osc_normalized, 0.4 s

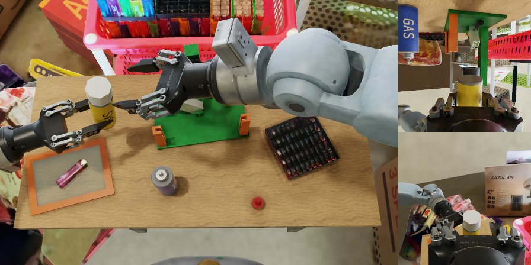R 413 114 821, 19 87 -46, 96 -26 -10, 67. L 423 180 697, 34 -94 -1, 94 34 0, 44. Camera 136 -29 1364, 34 4 -94, -1 -100 -4

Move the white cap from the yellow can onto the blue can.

[0.038, 0.105, -0.124, 0.043, -0.017, 0.129, -0.32, 0.000, 0.000, -0.002, 0.000, 0.000, 0.000, 1.00]
